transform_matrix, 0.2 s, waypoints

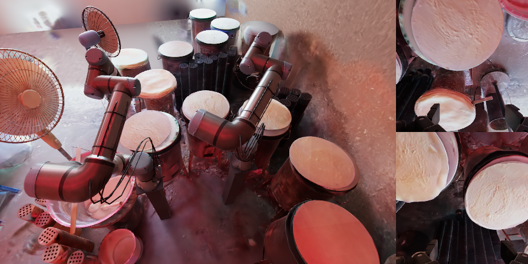R 374 -374 1181, 49 -2 -87, 3 100 -1, 87. L 375 352 1190, 51 -4 -86, 2 100 -3, 88. Camera -548 115 1823, 62 -14 -77, -22 -98 0
right matrix: -0.872 0.026 0.490 0.374 0.016 1.000 -0.025 -0.374 -0.490 -0.014 -0.872 1.181; gripper: 0.087
left matrix: -0.860 0.019 0.510 0.375 0.000 0.999 -0.036 0.352 -0.511 -0.031 -0.859 1.190; gripper: 0.088

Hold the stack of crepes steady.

left matrix: -0.877 0.139 0.460 0.417 0.132 0.990 -0.047 0.346 -0.462 0.020 -0.887 1.189
